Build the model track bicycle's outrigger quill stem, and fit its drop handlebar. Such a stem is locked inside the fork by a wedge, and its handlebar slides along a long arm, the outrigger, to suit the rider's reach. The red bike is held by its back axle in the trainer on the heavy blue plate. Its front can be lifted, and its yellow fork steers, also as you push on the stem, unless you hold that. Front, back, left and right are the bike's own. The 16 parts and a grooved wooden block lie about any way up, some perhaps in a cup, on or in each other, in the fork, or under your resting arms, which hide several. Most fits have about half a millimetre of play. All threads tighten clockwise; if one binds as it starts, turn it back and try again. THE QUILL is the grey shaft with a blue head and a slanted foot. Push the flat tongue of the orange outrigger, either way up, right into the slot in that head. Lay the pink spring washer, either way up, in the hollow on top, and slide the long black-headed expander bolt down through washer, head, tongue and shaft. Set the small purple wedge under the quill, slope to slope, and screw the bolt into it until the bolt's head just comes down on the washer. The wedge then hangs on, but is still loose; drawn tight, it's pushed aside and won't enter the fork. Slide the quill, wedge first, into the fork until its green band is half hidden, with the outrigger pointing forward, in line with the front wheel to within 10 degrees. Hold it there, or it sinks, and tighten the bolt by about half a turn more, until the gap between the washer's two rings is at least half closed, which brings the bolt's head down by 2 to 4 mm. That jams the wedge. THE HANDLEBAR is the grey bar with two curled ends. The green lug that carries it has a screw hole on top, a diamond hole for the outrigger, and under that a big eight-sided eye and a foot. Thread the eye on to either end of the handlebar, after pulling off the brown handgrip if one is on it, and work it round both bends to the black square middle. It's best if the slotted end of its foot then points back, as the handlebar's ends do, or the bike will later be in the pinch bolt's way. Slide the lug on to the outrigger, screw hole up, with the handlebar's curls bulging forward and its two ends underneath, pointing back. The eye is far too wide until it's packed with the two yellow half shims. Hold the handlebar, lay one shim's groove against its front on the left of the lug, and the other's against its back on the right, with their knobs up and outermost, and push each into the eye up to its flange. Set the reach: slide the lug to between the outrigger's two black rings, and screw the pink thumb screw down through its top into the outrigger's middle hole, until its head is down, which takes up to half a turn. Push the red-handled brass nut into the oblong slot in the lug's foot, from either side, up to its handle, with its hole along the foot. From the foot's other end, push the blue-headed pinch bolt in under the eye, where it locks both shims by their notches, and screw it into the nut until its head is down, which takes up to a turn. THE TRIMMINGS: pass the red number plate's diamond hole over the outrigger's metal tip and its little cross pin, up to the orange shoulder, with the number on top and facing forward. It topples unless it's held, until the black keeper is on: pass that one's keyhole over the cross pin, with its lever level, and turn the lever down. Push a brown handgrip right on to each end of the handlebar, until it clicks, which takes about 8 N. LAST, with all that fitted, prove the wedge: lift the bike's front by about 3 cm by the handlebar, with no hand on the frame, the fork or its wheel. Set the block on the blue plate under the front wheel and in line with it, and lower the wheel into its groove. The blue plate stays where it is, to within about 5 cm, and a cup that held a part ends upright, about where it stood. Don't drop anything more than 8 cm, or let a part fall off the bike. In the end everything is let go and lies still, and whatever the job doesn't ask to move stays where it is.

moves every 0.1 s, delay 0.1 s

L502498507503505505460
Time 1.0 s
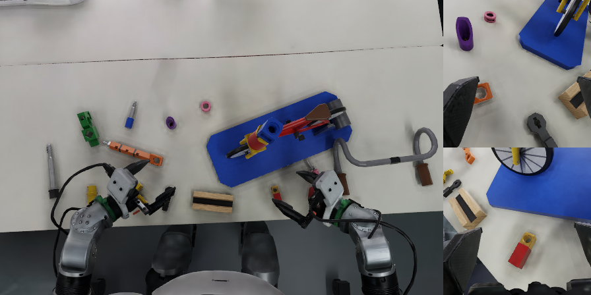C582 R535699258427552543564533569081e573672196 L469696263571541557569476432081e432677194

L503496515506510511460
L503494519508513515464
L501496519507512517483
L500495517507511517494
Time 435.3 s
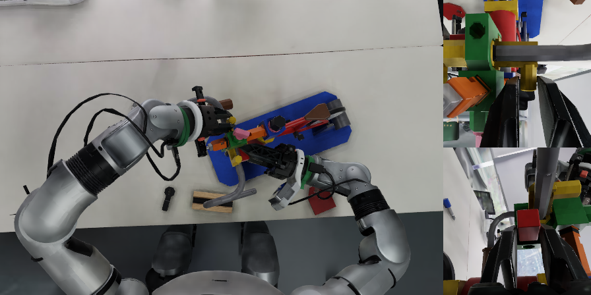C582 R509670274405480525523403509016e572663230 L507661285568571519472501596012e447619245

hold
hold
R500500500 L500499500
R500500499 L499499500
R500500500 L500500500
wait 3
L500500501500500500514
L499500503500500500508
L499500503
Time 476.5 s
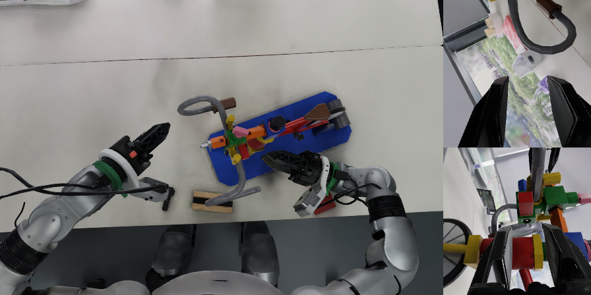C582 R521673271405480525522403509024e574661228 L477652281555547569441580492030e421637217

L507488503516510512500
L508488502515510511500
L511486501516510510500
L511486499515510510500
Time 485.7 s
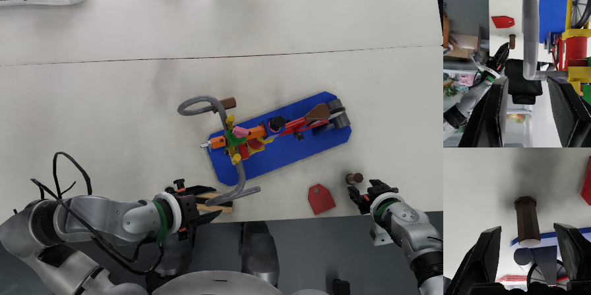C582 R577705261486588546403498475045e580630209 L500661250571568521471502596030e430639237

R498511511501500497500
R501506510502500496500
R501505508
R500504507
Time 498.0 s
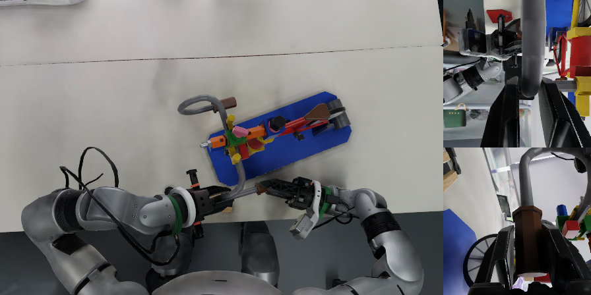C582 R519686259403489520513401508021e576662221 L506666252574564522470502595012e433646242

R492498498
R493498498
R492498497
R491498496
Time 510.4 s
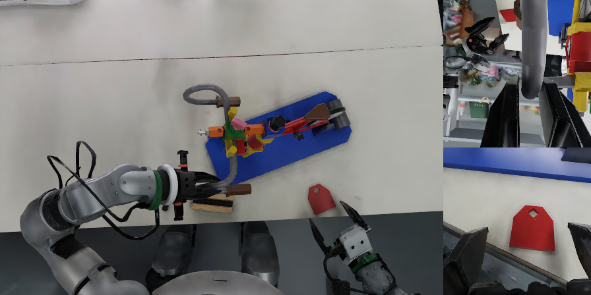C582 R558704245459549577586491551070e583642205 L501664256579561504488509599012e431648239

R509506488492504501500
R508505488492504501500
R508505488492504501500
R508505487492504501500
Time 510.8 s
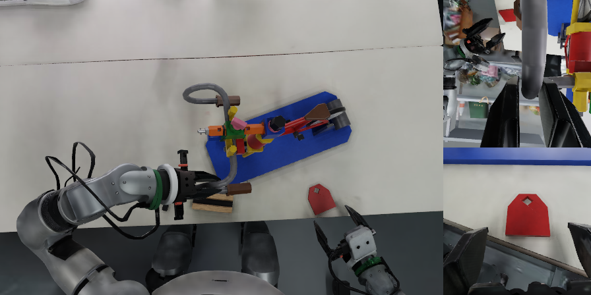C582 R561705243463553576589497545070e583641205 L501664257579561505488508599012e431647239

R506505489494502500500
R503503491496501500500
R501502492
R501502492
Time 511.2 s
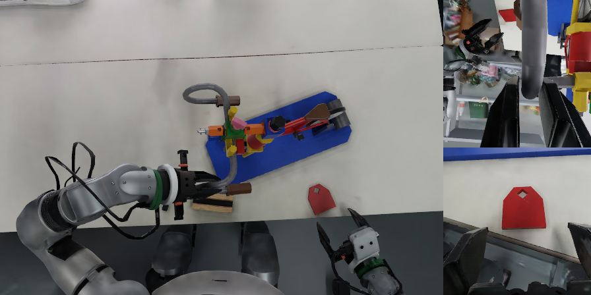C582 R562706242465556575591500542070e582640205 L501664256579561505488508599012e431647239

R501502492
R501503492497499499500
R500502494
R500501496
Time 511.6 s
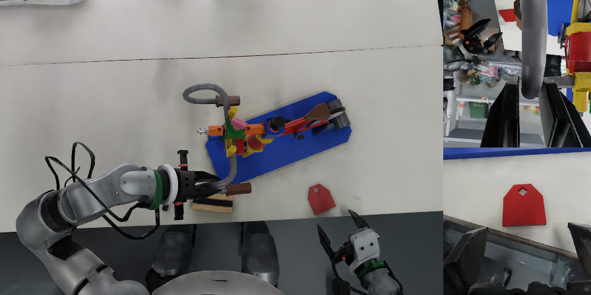C582 R562706241466557575591500542070e582640205 L501664256579561505488508599012e431647239

R499501497
hold
hold
hold
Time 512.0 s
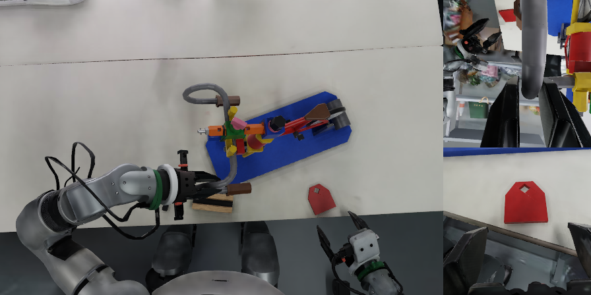C582 R562706241465558574590500543070e582640205 L501664256579561505488508599012e431647239

hold
R496503508501501500500
R494506515502502500500
R492507518502502500500
R494505512
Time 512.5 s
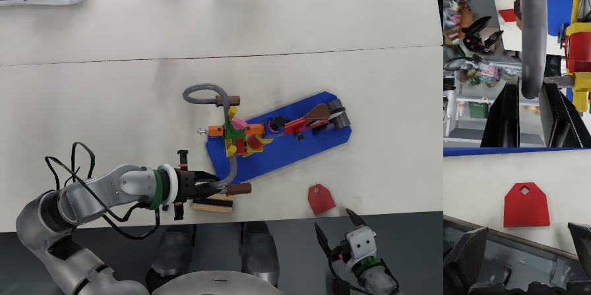C582 R561708243466558574591500542070e582640205 L501664256579561505488508599012e431647239

R496505510
R496505511
R496505512502502501500
R497504510
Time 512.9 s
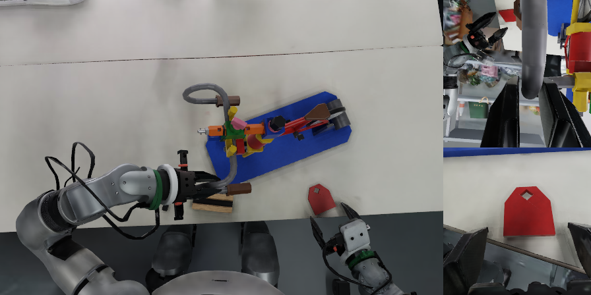C582 R559710246466558574591499542070e583643205 L501664256579561505488508599012e431647239

R498503509
R499503510
R499504510
R499503509
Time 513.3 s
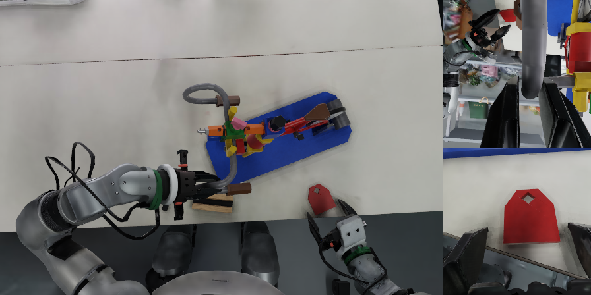C582 R558711248467557575591500541070e583644205 L501664256579561505488508599012e431647239

R500501507
R500500506
R500499505
R500499505
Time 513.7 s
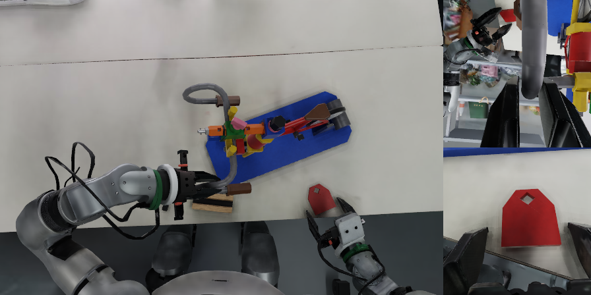C582 R558712248467558575591500541070e583645206 L501664256579561505488508599012e431647239

R500499505
R500498505
R500499504
R500499502
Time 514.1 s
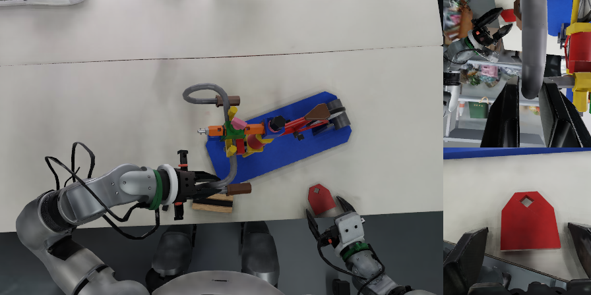C582 R558712249467557575592499540070e583646206 L501664256579561505488508599012e431647239

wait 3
R500501500
R500502500
R500503500
R500503500
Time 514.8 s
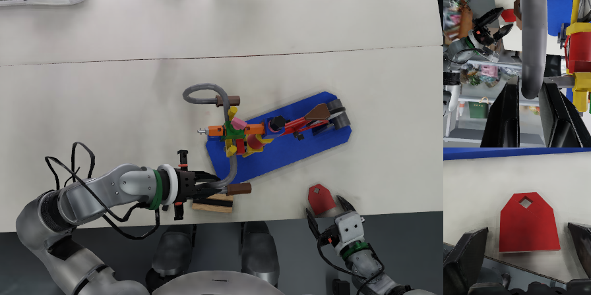C582 R558713250467556576592499540070e583646206 L501664256579561505488508599012e431647239

R500503500
R500502500
R500502500
R500503500
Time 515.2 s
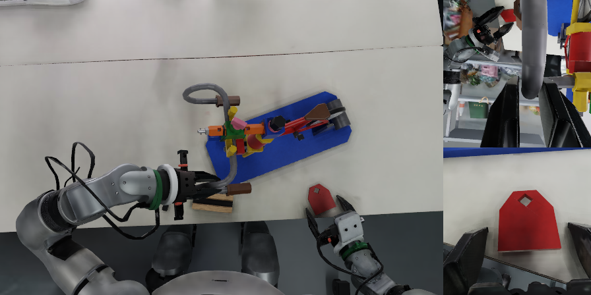C582 R558713250467556576592499540070e583647206 L501664256579561505488508599012e431647239

R500504500
R500504499
R500500500500500500500
hold
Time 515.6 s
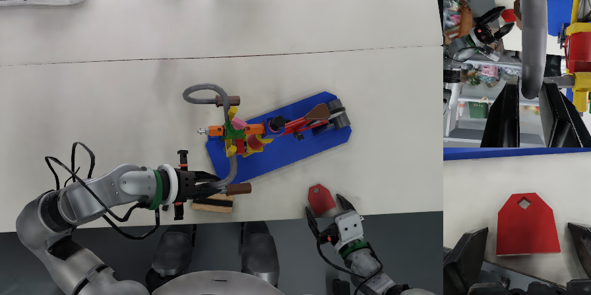C582 R558713250467555577592499540070e583648206 L501664256579561505488508599012e431647239

hold
hold
R500501500500500500460
R500501500500500500460
R500501499500500500460
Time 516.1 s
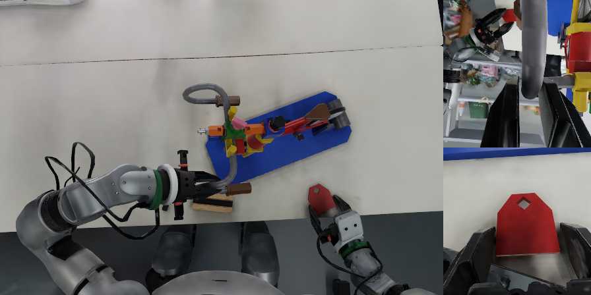C582 R558713251468555577592499540054e583648206 L501664256579561505488508599012e431647239

R500501499500500500460
R500500499500500500460
R500500500500500500460
hold
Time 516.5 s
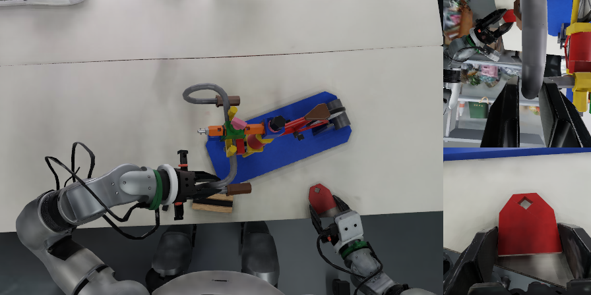C582 R558713250468555577592499539052e583647206 L501664256579561505488508599012e431647239

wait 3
R500496499
R500490500
R499486500
R499484501
R498489501
R498494501
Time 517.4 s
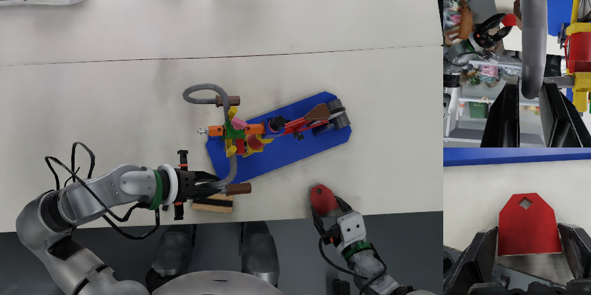C582 R558710250467556576592499540052e583644206 L501664256579561505488508599012e431647239

R499497501
R500497501
R500497501
R500498501
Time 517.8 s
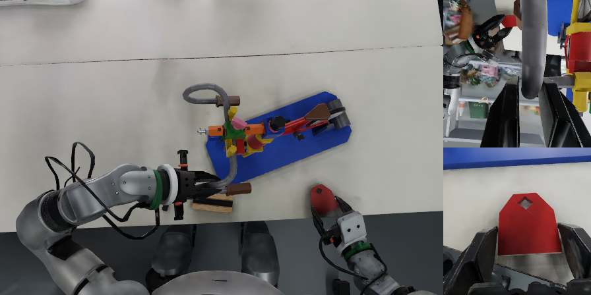C582 R558709250467555577592499540052e583643206 L501664256579561505488508599012e431647239

R500498501
hold
hold
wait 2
L500500500500500500514
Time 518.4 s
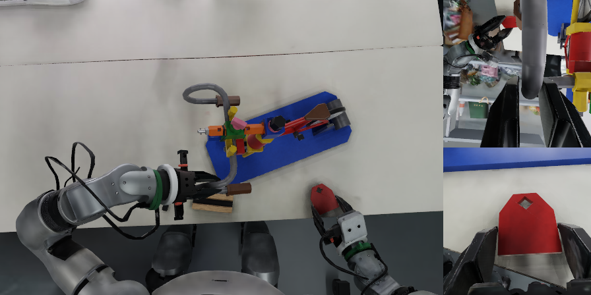C582 R558709250467555577592499540052e583643206 L501664256579561505488508599012e431647239

L500500500500500500514
L500500499500500500510
L499501500
L499501499
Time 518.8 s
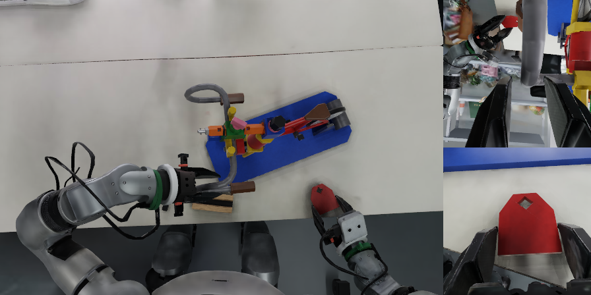C582 R558709250467555577592499540052e583643206 L501664256579561505488508599024e431647239

hold
hold
hold
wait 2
L496496500500500500523
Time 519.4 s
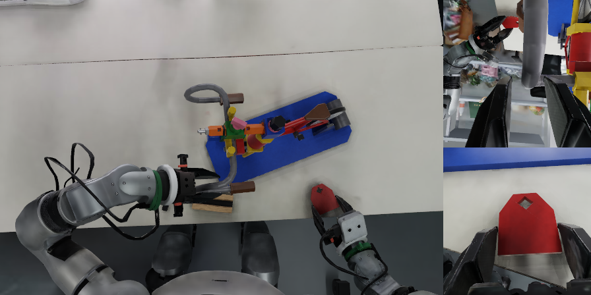C582 R558709250467555577592499540052e583643206 L501664256579561505488508599024e430647238

L492493499500500500523
L483487501501499500511
L477482502501497500500
L475480510505490501500
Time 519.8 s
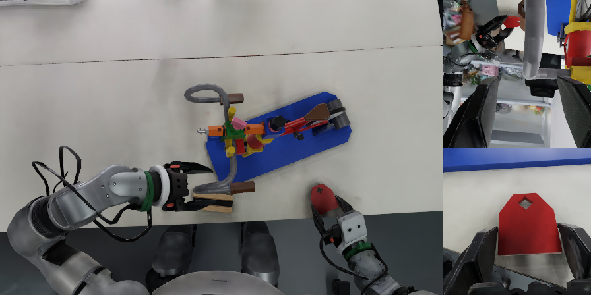C582 R558709250467555577592499540052e583643206 L497661256579561505487508599046e428645236

L476480516507485502500
L477481517508482502500
L477482517509481502500
L477482516510482503500
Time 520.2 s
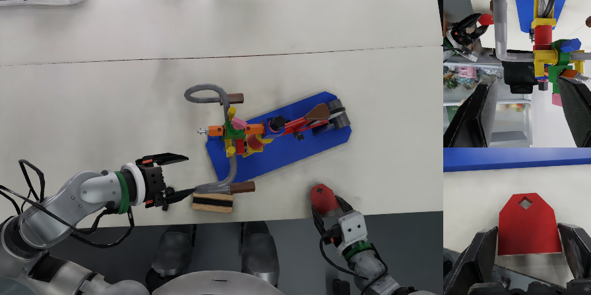C582 R558709250467555577592499540052e583643206 L488654262574562525469498595046e424639229

L476483515509482503500
L476484515510482504500e496484479
L476485516510482504500
L477488517510482505500
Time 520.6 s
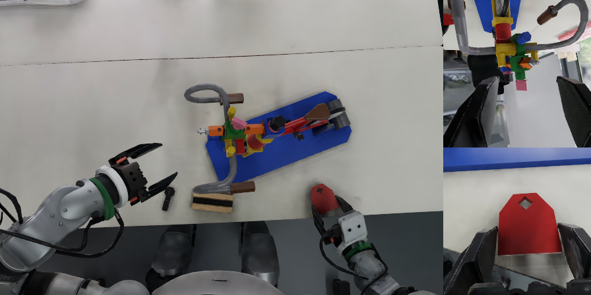C582 R558709250467555577592499540052e583643206 L478647268560560552447481583046e423633221

L477491518509482505500
L475497521509481505500
L473503523507481506500
L477515524504481504500
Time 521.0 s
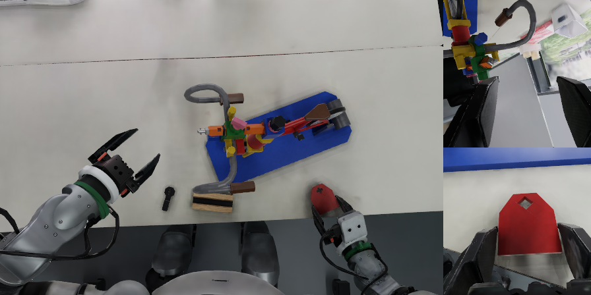C582 R558709250467555577592499540052e583643206 L471645274545557569434469569046e422631218

L481526524501482502500
L487528519499486500500
L494531512495488497500
L498535507491489494500
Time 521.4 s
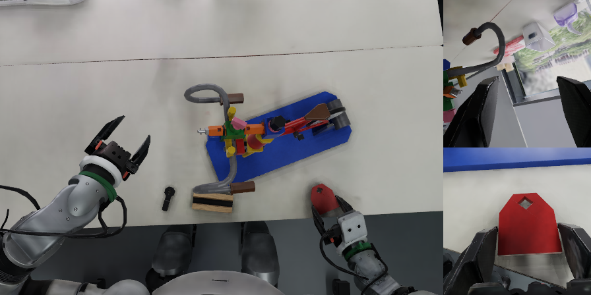C582 R558709250467555577592499540052e583643206 L465652281529556577423465554046e422633220

L500535503490491493500
L501535498489490493500
L502537495487489492500
L504529494489493494500
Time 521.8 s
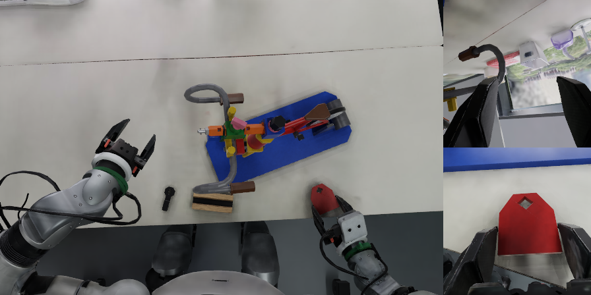C582 R558709250467555577592499540052e583643206 L465664282525563574415478548046e422637222

L503529491489493495500
L503533488487491495500
L504528489488493495500
L504527486488493496500
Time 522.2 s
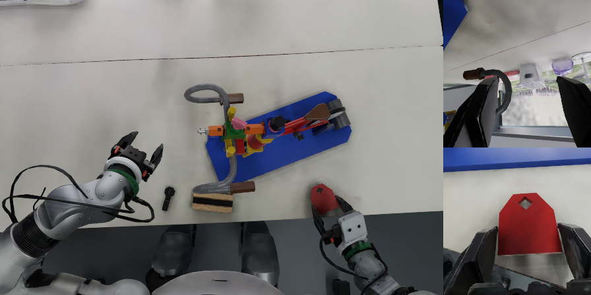C582 R558709250467555577592499540052e583643206 L467675279523571567410490542046e422641224

L504531482486492498500
L504528483487493498500
L505528479486495499500
L503530475485494501500
